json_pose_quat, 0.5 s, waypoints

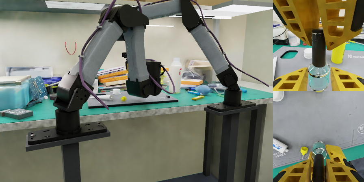R 304 -27 134, 2 -3 -100, -47 -88 2, 16. L 287 -24 88, 100 -3 -2, -3 -100 0, 27. Camera -582 382 238, 89 -42 -19, -43 -90 -1
{"right": {"position": [0.304, -0.027, 0.134], "rotation": [0.014, 0.970, -0.241, 0.014], "gripper": 0.016}, "left": {"position": [0.287, -0.024, 0.088], "rotation": [0.011, 0.715, -0.009, 0.699], "gripper": 0.027}}

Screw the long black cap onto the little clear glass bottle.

{"right": {"position": [0.299, -0.025, 0.135], "rotation": [-0.001, 0.953, -0.302, 0.001], "gripper": 0.001}, "left": {"position": [0.286, -0.024, 0.087], "rotation": [0.009, 0.715, -0.009, 0.699], "gripper": 0.019}}
